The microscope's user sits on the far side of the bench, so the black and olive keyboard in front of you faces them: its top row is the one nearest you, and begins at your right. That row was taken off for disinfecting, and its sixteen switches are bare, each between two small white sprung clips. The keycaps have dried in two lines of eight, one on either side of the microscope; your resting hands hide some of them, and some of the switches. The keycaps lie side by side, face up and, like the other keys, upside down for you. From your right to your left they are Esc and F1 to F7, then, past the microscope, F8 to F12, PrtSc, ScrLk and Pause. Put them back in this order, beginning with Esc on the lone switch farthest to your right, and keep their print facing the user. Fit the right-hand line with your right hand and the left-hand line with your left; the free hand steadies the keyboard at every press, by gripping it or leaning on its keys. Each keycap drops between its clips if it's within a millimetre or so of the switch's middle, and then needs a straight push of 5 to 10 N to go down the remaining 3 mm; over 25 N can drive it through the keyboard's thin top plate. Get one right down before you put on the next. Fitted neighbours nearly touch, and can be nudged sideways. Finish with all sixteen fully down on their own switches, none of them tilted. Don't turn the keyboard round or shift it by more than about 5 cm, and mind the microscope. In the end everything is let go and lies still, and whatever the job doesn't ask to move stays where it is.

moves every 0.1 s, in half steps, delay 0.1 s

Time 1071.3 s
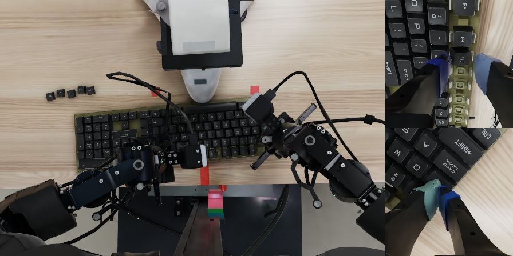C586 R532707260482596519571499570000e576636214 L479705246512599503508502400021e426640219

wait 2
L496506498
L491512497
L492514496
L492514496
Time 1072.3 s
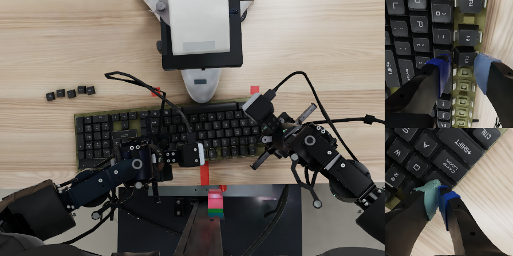C586 R532707260482596519571499570000e576636214 L478706247512599504508503400021e426640219

L502504484
L502502484
L500504486
L499504488
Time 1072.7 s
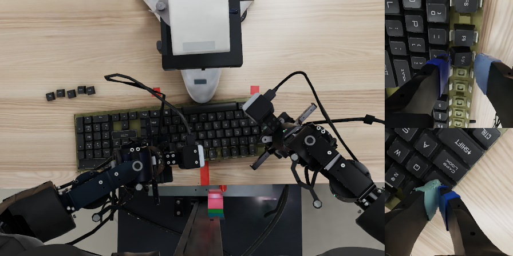C586 R532707260482596519571499570000e576636214 L478707246512599504508503400021e426640219

L502502492
L499500496
L499492498
L498486501
L499488503
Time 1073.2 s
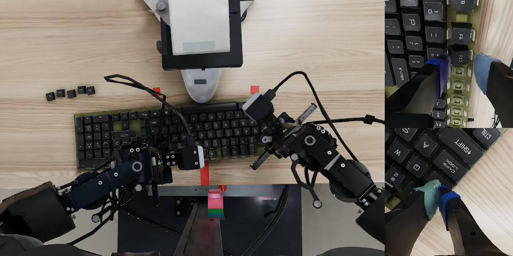C586 R532707260482596519571499570000e576636214 L478706246512599503508502400021e426640219

L499496503
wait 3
L500506500
L500510500
L502512499
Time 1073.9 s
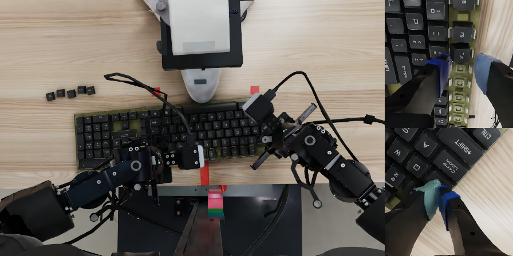C586 R532707260482596519571499570000e576636214 L478705246512599503508502400021e425640219

L501512497
L503508491
L504504488
L504502485
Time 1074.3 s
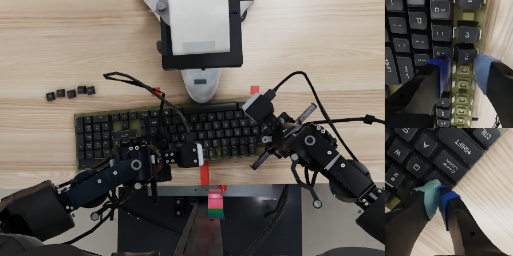C586 R532707260482596519571499570000e576636214 L478706247511599504508503400021e425640219

L503502483
L503504486
L504504488
L503502493
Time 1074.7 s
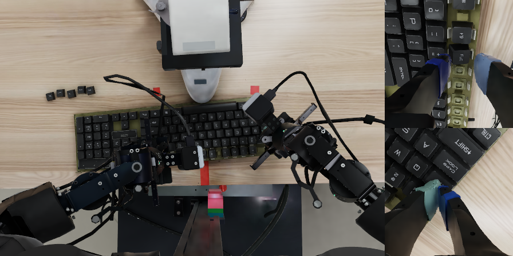C586 R532707260482596519571499570000e576636214 L478707246511599504508503400021e425640218

L502500496
L502492499
L502486503
L501488504
L499496503
